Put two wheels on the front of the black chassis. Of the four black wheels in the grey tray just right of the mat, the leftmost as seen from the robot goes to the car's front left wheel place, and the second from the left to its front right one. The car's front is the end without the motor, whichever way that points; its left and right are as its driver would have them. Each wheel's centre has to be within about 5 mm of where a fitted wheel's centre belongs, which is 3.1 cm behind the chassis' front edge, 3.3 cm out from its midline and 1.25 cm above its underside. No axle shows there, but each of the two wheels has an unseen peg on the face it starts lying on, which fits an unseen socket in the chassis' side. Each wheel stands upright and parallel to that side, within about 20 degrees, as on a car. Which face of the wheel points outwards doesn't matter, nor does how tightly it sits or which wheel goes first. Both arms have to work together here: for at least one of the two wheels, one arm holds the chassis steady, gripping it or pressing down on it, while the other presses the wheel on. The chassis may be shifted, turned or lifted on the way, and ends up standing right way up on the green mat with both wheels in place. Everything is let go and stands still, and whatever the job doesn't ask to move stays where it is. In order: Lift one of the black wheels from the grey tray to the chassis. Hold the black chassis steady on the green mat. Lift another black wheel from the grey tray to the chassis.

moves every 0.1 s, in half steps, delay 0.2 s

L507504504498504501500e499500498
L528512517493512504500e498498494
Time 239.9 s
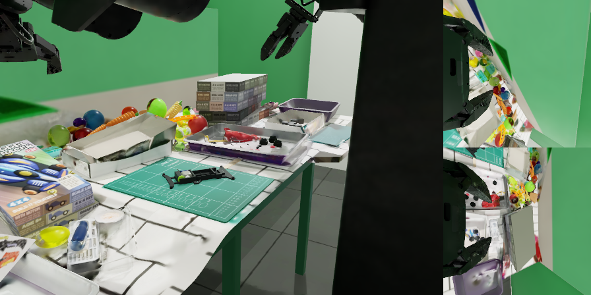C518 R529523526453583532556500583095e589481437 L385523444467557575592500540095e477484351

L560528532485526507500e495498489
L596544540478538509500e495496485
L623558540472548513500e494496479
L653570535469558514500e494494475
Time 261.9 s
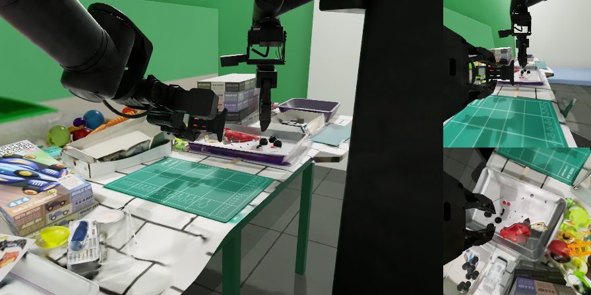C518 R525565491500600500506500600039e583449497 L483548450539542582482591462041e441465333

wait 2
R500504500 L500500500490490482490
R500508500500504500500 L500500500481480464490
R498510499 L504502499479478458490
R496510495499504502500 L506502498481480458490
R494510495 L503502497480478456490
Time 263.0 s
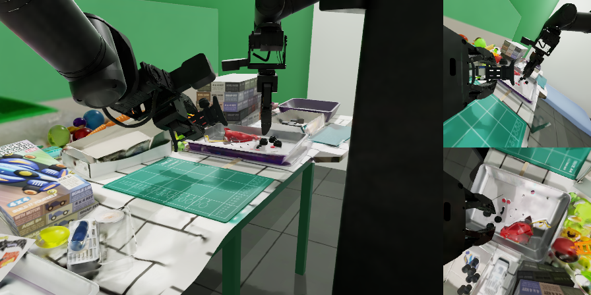C518 R526568492501600500509500600039e582451496 L482548450539542582540572444042e444466332

R495510497498502501500 L504500499471468438490
R496508495 L506502498476474447490
R496508495 L505504496473472445490
R496510495 L501504498467464433490
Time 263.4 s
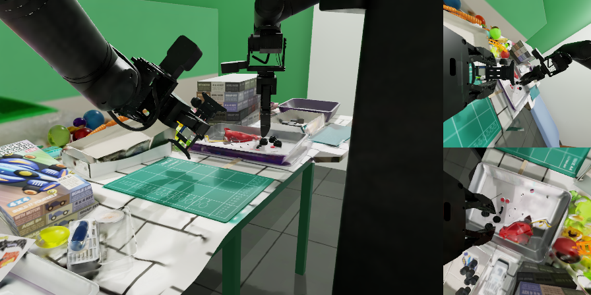C518 R526570492500600500510500599039e582451496 L482547450539542582572541444042e447468330

R498510494 L510498499477474451490
R498508494 L510498499476474449490
R498510494 L506496500468466430490
R497508497 L506498498477476451490
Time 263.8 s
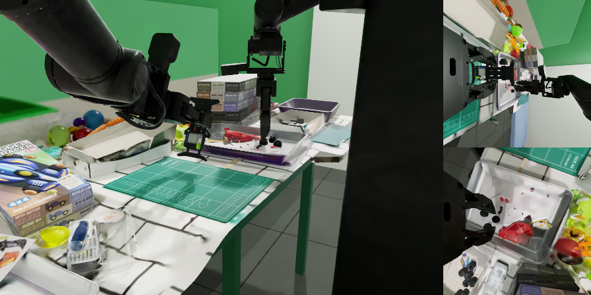C518 R526571492500600500510500599039e581452495 L482548450539543582591495459042e451468328

R496508495 L506496500477474451490
R496510495 L506498500467464431490
R498508494 L506496500477476451490
R498506494 L502496501476472449490
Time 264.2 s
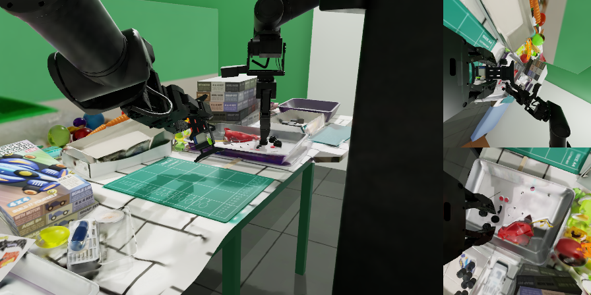C518 R526573492500600500510500599039e581453495 L482548450539543582584448487041e454469327

R497506497 L502498501465460425490
R496504495 L504498501462458415490
R496502495 L498502501460456416490
R496500495 L498504499476476455490
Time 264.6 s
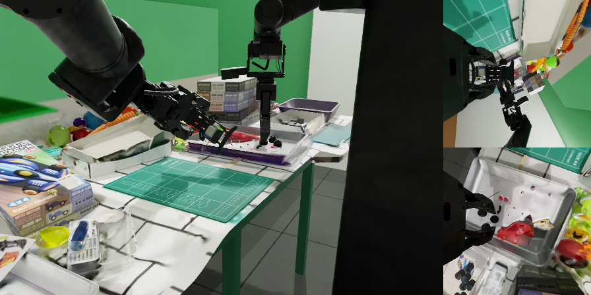C518 R526574492500600500510500599039e580453495 L483547450540542582540412526041e458471327

R497500497 L501504498495494491490
hold
L506502498
L504500499
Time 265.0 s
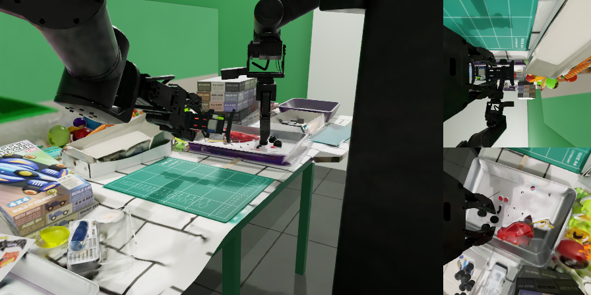C518 R526574492500600500510500599039e580453495 L482548450539542582518409538041e462473328

L504500499
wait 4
R499500498500500500461
R499500498500500500461
R499500498500500500470
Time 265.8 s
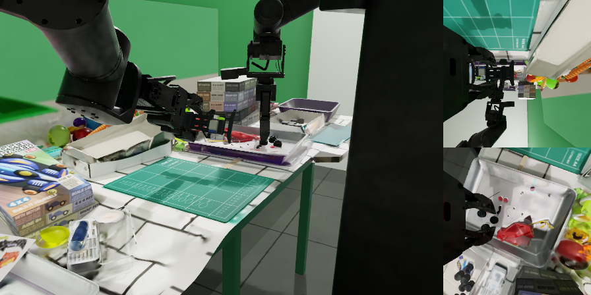C518 R526574492500600500510500599030e580453495 L483548450539542582518409538041e462473327

R500500500500500500478
R500500500500500500478
R500500500500500500478
R500492500
R500484500
R493456498496504501490
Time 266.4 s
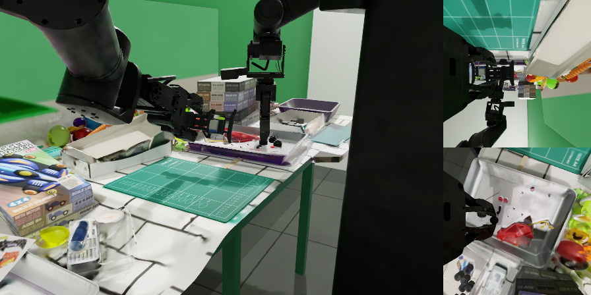C518 R525574491500600500510500599023e580453495 L483548450539542582518409538041e462473327

R486432496492510502490
R469430493485514507490
R461440482480518508490
R458442479477520507490
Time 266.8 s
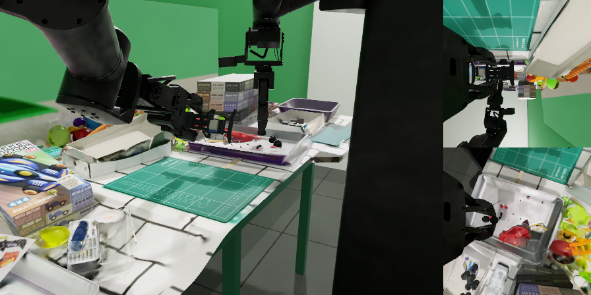C518 R523564488499600493515507599023e582450496 L483548450539542582518409538041e462473327

R458444479477520507490
R459446481477522507490
R460446479477522507490
R461446481479520506490
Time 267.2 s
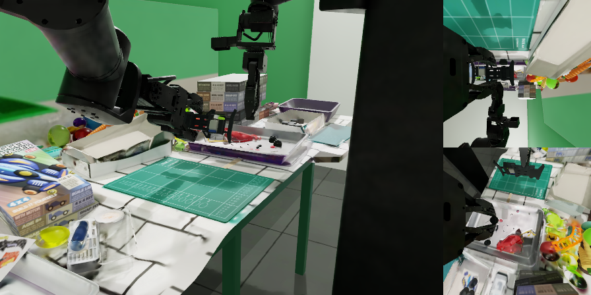C518 R513552481491597476528526593023e582448498 L483548450539542582518409538041e462473327

R461446481479520506490
R477470494489512503490
R497496509
R504502507
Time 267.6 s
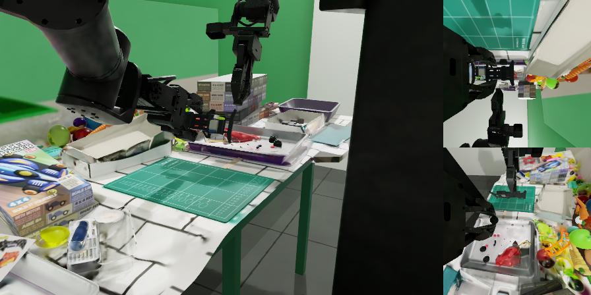C518 R505541475482591462538542582023e582447499 L483548450539542582518409538041e462473327

R504500505
R503500503
R501500504
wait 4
R480500489e485504500
R430494456499502502490e452512500
R378484416495500506490e411518497
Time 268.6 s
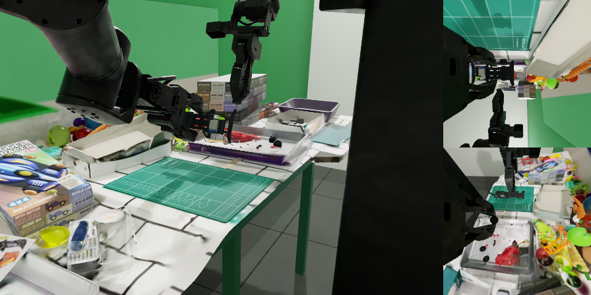C518 R504541476482591463540541582023e579447499 L483548450539542582518409538041e462473327

R366478396e389516494
R386478405502496499490e393508491
R430484433503496497490e422502492
R470492469e463500496
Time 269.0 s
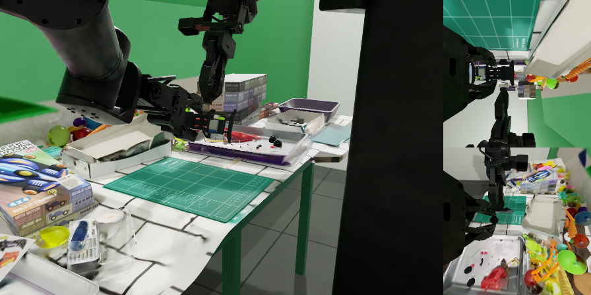C518 R481537458480590462540543581023e566449498 L483548450539542582518409538041e462473327

R493500496
hold
R501500496
R501500496
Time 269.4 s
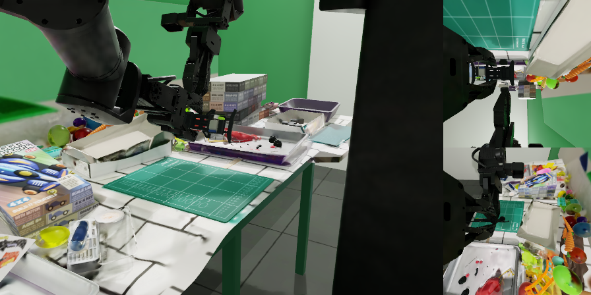C518 R477536455481591462540542582023e559449497 L483548450539542582518409538041e462473327

R501500496
R499500496
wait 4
R498502492
R496504487
R498506486
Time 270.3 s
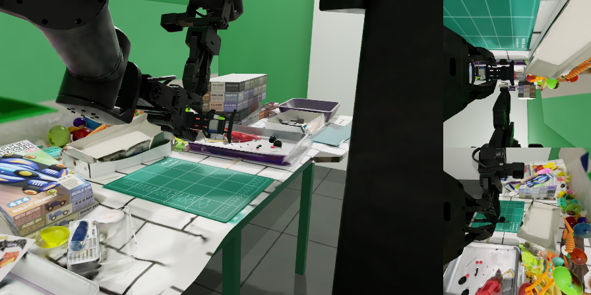C518 R477536455481591462539542582023e559450497 L483548450539542582518409538041e462473327

R500506492
R501506496
R499508496
R499508496
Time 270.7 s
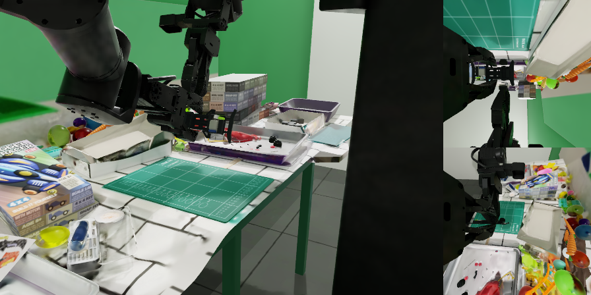C518 R476537453482591462539542582023e558450497 L483548450539542582518409538041e462473327

R499508496
R499508498
R499508496
R499508496
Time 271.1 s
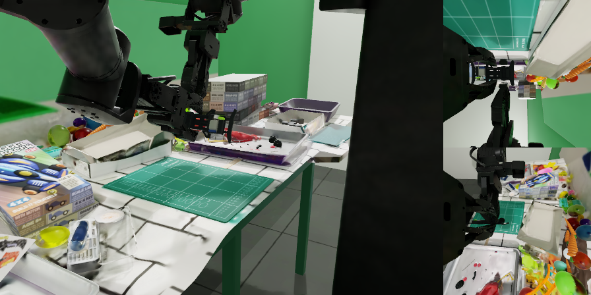C518 R476539452481591462539542582023e558451496 L483548450539542582518409538041e462473327

R498510494
R500510494
R500508494
R501506496
